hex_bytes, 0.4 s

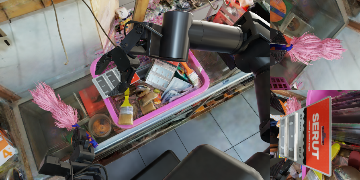R -111 632 267, -61 69 -38, 53 0 -85, 89. L -220 766 132, -31 56 77, 54 -56 63, 12. Camera 840, 0 93 37, 100 0 0

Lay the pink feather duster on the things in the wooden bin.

867AEB78A83288F7D94D0800800800800800800FFF
